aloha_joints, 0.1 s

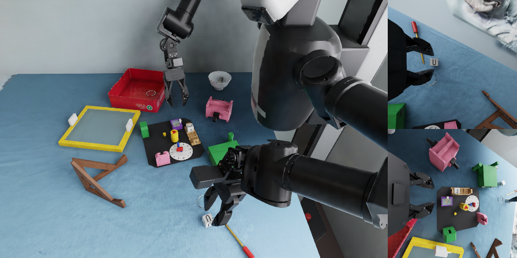R joints -134 -39 158 -113 -58 1 37, 375 -153 67, -12 39 -91, 96 29 0, 44. L joints 121 72 91 -149 128 9 59, 261 353 37, 33 12 -94, 35 -94 0, 45. Camera 315 703 724, -1 -73 -68, -100 1 0
[2.114, 1.265, 1.591, -2.603, 2.238, 0.152, 1.021, 0.48, -2.342, -0.682, 2.764, -1.975, -1.004, 0.013, 0.648, 0.47]

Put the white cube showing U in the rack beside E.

[2.127, 1.298, 1.571, -2.570, 2.213, 0.136, 1.011, 0.49, -2.342, -0.682, 2.764, -1.975, -1.004, 0.013, 0.648, 0.48]
